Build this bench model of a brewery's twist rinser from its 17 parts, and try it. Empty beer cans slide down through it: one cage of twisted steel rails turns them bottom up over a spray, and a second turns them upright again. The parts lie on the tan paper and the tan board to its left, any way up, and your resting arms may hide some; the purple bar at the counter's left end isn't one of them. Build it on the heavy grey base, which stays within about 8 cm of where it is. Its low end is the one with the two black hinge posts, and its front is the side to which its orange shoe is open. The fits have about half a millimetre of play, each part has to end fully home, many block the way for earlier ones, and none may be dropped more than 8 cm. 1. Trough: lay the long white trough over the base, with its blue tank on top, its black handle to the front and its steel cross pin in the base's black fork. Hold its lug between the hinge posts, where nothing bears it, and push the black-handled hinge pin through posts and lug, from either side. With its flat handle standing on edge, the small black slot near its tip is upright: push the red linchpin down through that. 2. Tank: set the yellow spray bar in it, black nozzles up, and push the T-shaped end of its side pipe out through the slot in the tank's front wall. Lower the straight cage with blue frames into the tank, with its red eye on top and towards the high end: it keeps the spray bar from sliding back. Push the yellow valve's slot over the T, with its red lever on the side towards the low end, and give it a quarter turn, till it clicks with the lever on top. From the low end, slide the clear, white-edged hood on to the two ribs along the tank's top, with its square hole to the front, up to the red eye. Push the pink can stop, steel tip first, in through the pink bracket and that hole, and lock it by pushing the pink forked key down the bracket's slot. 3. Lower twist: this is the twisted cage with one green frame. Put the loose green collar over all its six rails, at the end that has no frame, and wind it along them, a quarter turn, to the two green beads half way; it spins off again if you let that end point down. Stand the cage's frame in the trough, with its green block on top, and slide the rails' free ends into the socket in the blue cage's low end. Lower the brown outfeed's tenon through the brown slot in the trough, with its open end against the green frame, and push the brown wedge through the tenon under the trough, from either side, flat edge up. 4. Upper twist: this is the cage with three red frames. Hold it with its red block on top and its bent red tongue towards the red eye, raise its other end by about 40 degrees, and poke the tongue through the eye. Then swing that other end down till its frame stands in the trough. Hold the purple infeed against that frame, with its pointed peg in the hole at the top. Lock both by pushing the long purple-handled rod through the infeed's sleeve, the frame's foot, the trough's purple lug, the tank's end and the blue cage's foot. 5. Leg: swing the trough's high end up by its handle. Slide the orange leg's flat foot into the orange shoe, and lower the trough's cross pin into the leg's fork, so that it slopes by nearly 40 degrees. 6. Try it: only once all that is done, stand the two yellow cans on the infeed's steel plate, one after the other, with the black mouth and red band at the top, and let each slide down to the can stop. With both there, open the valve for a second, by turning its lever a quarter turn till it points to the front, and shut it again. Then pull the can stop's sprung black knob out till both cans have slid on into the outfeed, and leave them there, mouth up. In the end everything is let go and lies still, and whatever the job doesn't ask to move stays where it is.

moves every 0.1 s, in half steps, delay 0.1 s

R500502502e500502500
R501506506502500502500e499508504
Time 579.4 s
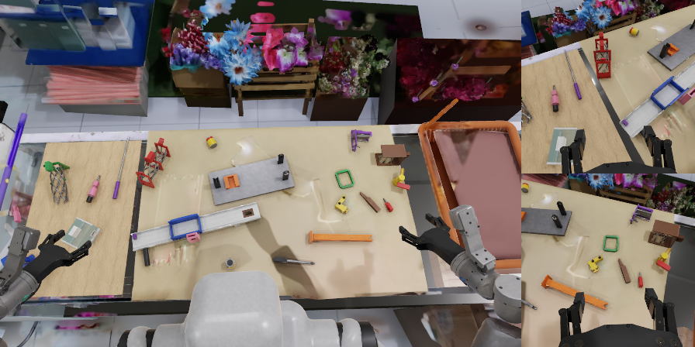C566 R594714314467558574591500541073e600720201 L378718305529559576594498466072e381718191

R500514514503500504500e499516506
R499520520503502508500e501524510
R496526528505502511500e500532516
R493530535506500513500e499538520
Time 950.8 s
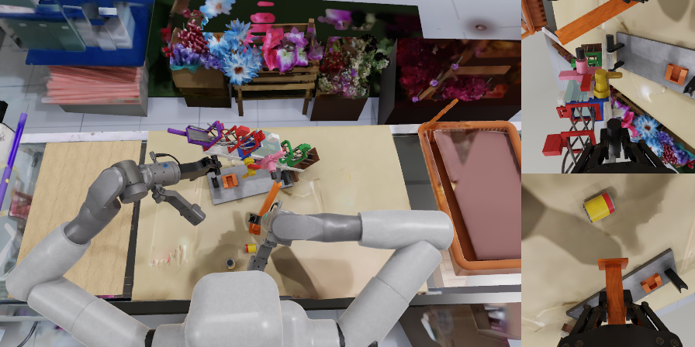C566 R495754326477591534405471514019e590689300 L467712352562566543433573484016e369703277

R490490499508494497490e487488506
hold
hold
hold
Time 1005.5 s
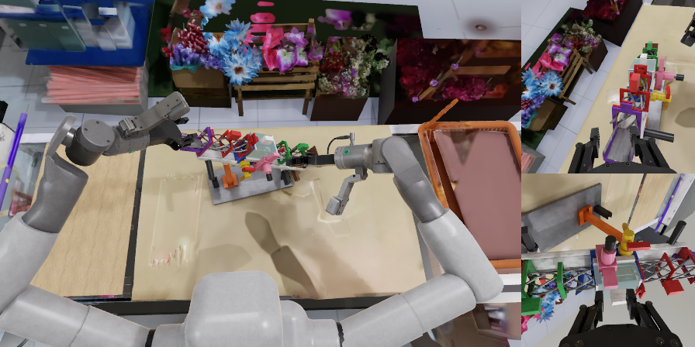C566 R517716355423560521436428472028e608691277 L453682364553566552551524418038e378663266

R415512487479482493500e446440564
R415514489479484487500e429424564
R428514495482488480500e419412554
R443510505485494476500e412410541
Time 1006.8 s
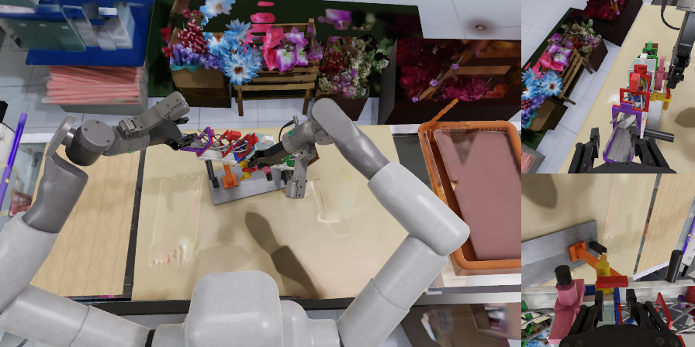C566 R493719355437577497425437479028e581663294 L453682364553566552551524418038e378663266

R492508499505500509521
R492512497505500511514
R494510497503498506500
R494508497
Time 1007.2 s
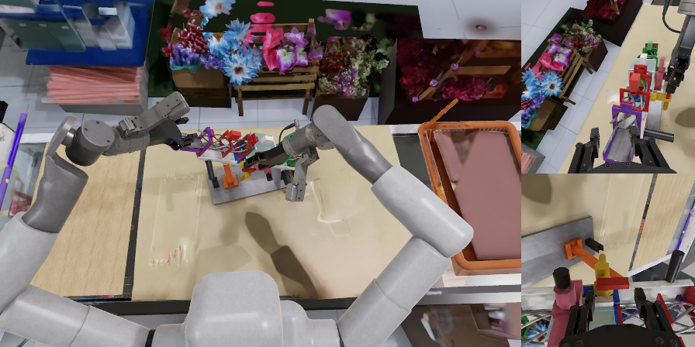C566 R492721355433574499428435477049e584666294 L453682364553566552551524418038e378663266

R492506497
R492508499
R492508499
R494508497
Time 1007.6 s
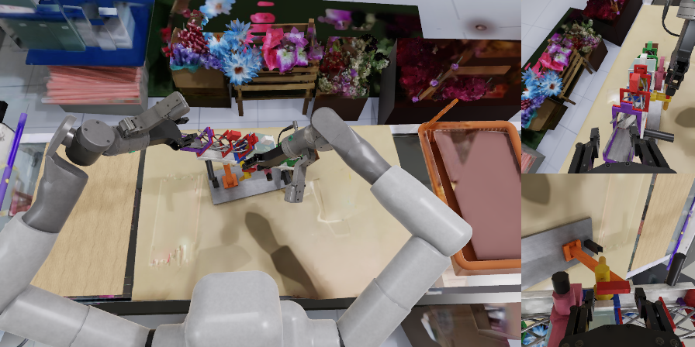C566 R491722355433574499428434476049e584667294 L453682364553566552551524418038e378663266

R494506497
R494506499
R494506499
R494506499
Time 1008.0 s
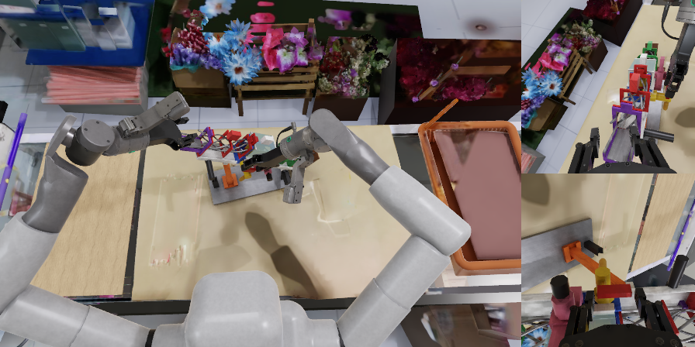C566 R490723355433574499428434476049e584668295 L453682364553566552551524418038e378663266

R494506499
R496506499
R496506498
R494506497
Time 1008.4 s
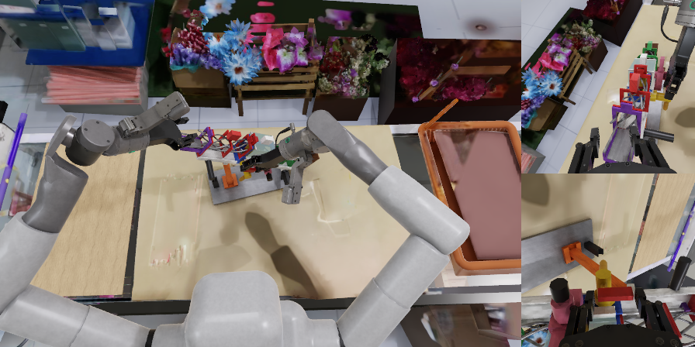C566 R489725355433574499428434476049e584668295 L453682364553566552551524418038e378663266

R494506499
R496506499
R498504500
hold
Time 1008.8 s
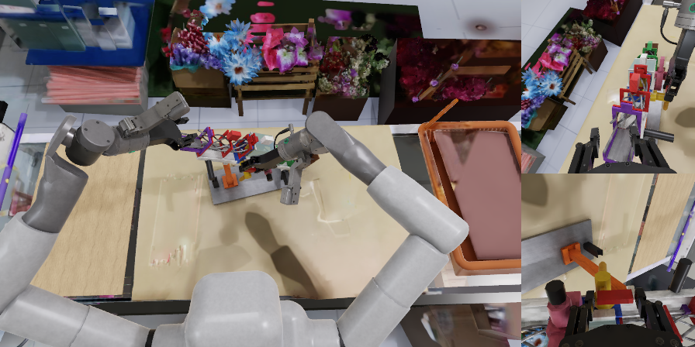C566 R488725355432574499429434476049e584668296 L453682364553566552551524418038e378663266

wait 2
R498502500500500500460
R498502500500500500460
R500502498500500500460
R500502498500500500460
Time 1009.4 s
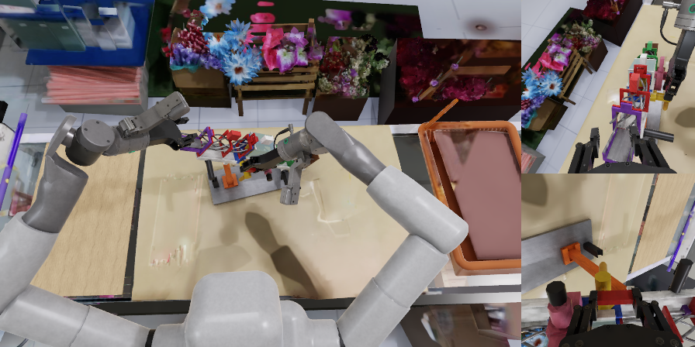C566 R488725355432574499429434476041e584669296 L453682364553566552551524418038e378663266

R500500498500500500460
R500500498510488501490
R501500496520476505490
R501502494521472507490
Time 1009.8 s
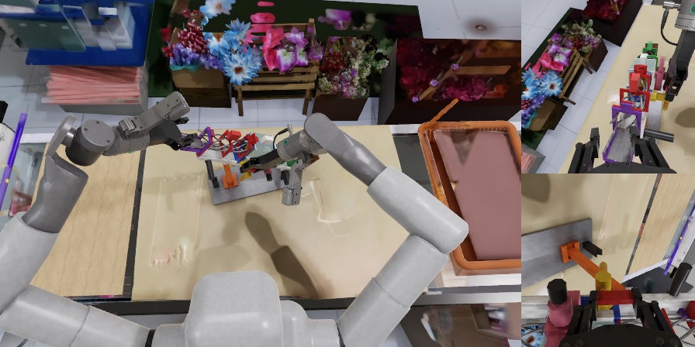C566 R488725354432573499431435468041e585671296 L453682364553566552551524418038e378663266

R501502494521472507490
R501502494521474507490
R501502494521472507490
R502502496524472505490e508526503
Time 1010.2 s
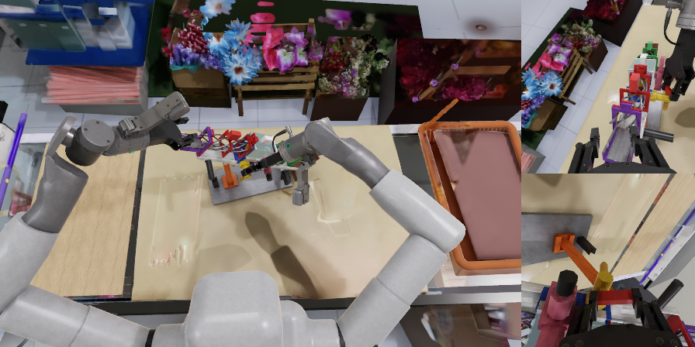C566 R489726354430571497443441443041e588679298 L453682364553566552551524418038e378663266

R502502496521472507490e506512501
R502502496522472505490
R502502496522474505490
R502502496523474507490
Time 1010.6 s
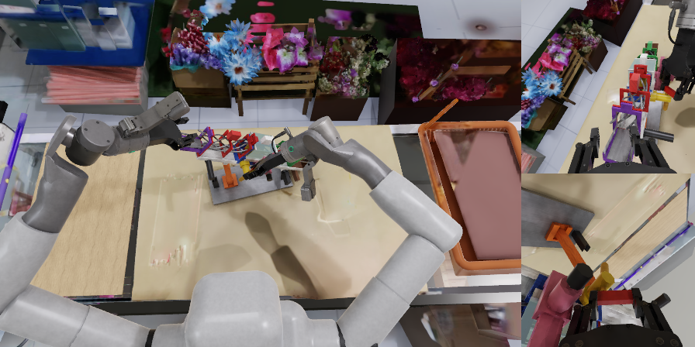C566 R489726353428569494459451423041e589683299 L453682364553566552551524418038e378663266

R504502497524472505490e501482494
R504502497522472505490e497476494
R506504499524472503490
R504504499524472505490
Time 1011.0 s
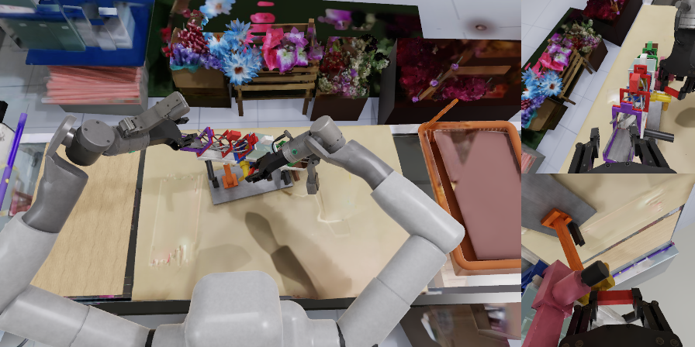C566 R490726352427568491479465408041e589682298 L453682364553566552551524418038e378663266

R504502499524472505490
R504502499524472503490
R504504499522472505490
R504504501522472505490
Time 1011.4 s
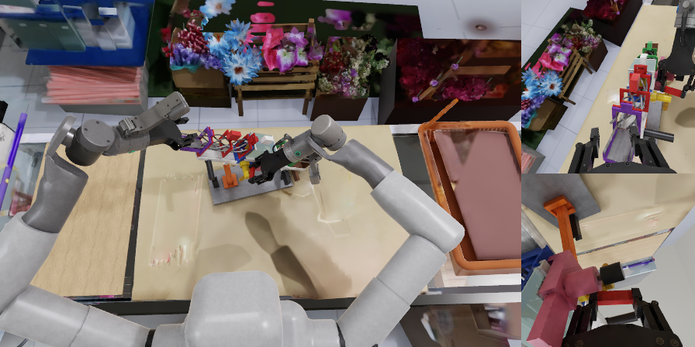C566 R490727352427567487501483401041e589682298 L453682364553566552551524418038e378663266

R504504501524474505490
R502502500524474505490
R504504501524472505490e492490503
R502502500512484502490e492490501
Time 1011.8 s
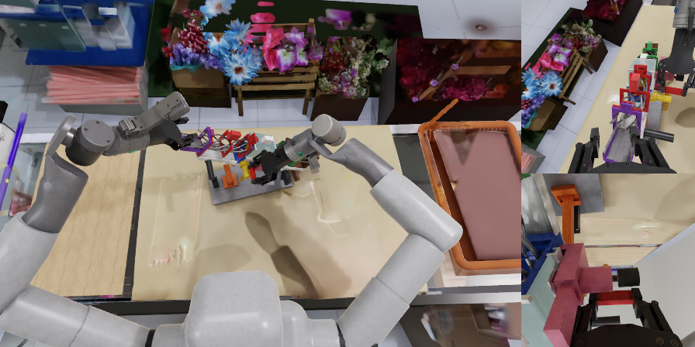C566 R491728352427567484522501403041e589682299 L453682364553566552551524418038e378663266

hold
hold
hold
hold
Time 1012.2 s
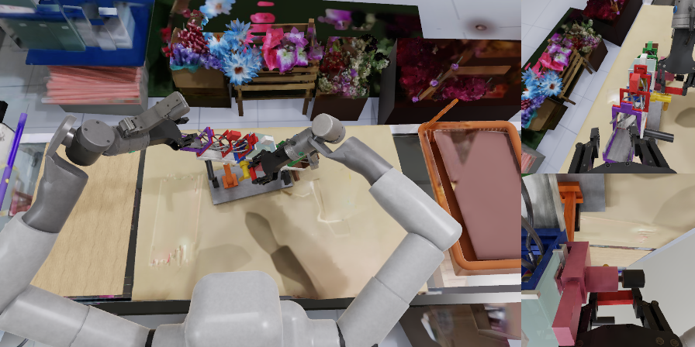C566 R491728352428567483526504404041e588681299 L453682364553566552551524418038e378663266

hold
hold
hold
hold
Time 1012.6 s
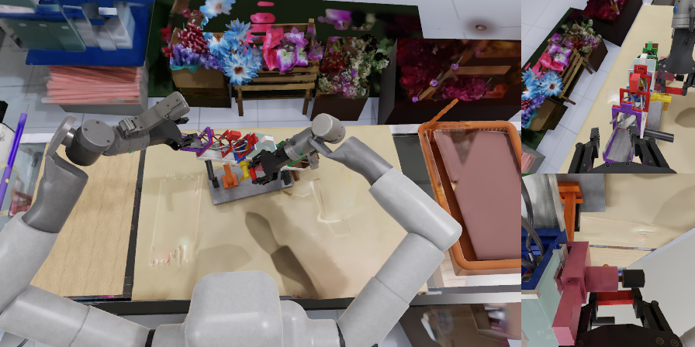C566 R491728352428567483526504404041e588681299 L453682364553566552551524418038e378663266

hold
hold
hold
hold
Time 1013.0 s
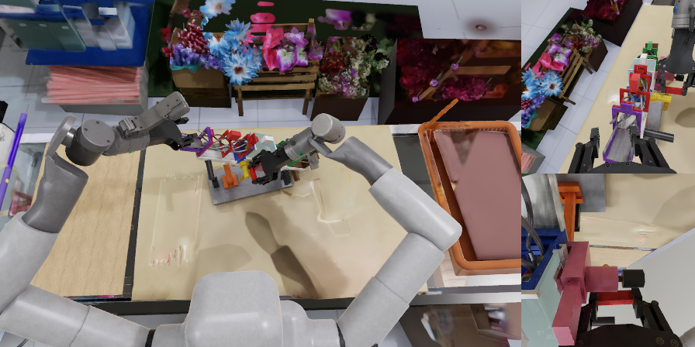C566 R491728352428567483526504404041e588681299 L453682364553566552551524418038e378663266

R500498500490512499490
R498498500480524497490
R496498499476528495490
R496498499476530495490
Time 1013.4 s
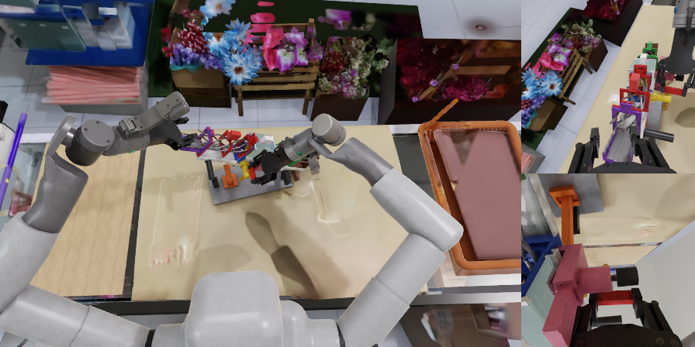C566 R491727352427567485515494401041e588681298 L453682364553566552551524418038e378663266

R498498500476528495490
R498498500476528495490
R496498501476528495490
R498498502476528495490
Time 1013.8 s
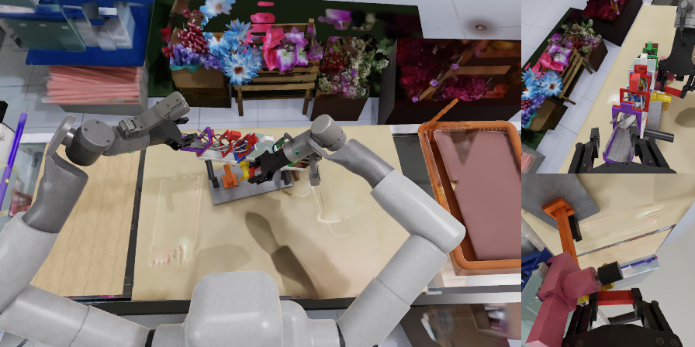C566 R490727352427567489493476403041e589680298 L453682364553566552551524418038e378663266

R498498502476528495490e501488496
R498498502476528495490e499486496
R498498502476528495490
R498498504476528495490
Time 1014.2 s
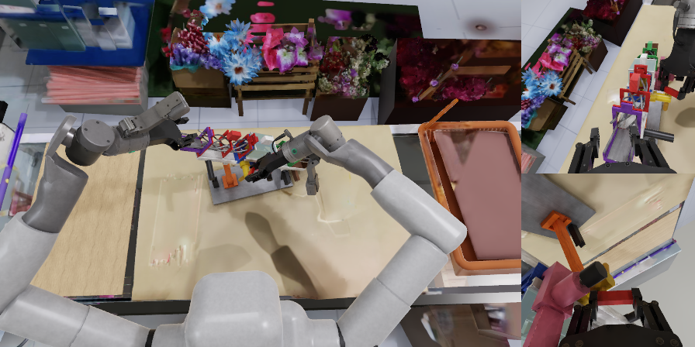C566 R489726352427568492472459413041e588678297 L453682364553566552551524418038e378663266

R498498504478528495490
R498498504478528495490e491472493
R498498504477528493490e487460490
R499500504477528491490
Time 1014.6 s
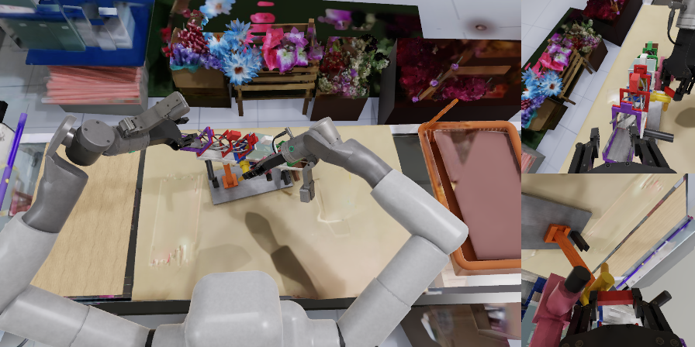C566 R489726353428569495453445431041e587675297 L453682364553566552551524418038e378663266

R499500504477528493490
R501500504476530495490
R501500504479528493490e473450487
R501500504479528493490e469450488
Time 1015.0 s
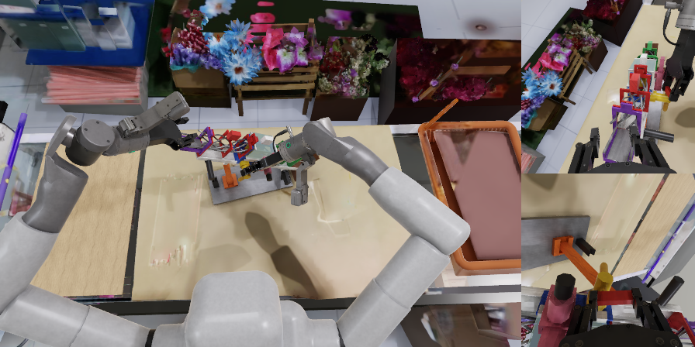C566 R488726353430571497438437454041e584668295 L453682364553566552551524418038e378663266

R501500506477528493490
R501500506477528493490
R501500504489516495490
Re506506501
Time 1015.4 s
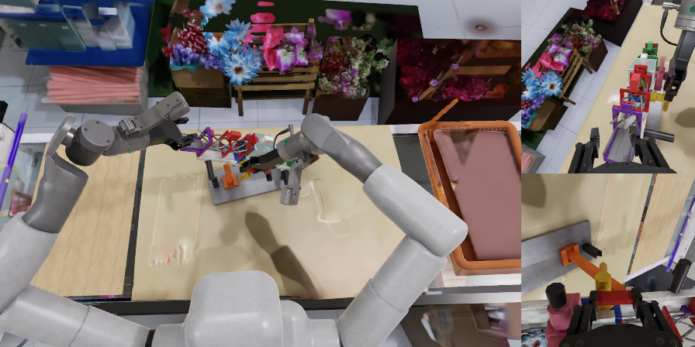C566 R488725354432573499429434477041e578660293 L453682364553566552551524418038e378663266

Re512514503
hold
hold
hold
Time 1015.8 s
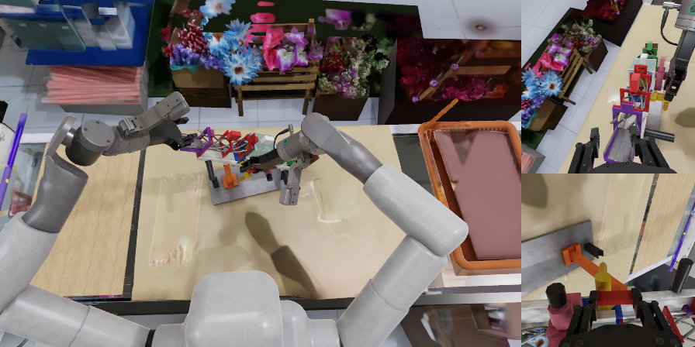C566 R488725354433574499428434478041e578660293 L453682364553566552551524418038e378663266

R500500502500502500514
R500500502500502500508
R500500500500500500506
hold
hold
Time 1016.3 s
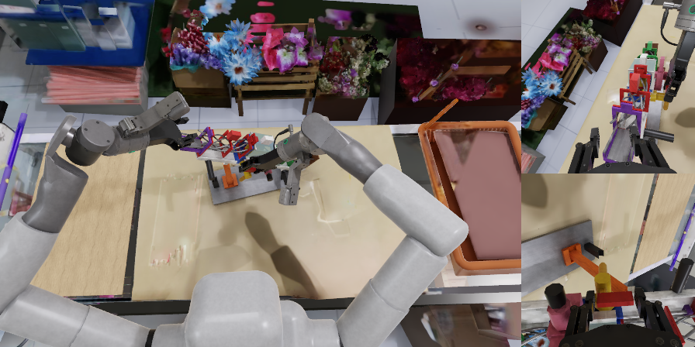C566 R488726354433574499428434478048e579660293 L453682364553566552551524418038e378663266

hold
R528468500
R557436499
R539448507
R511482505e512508498
Re509514505
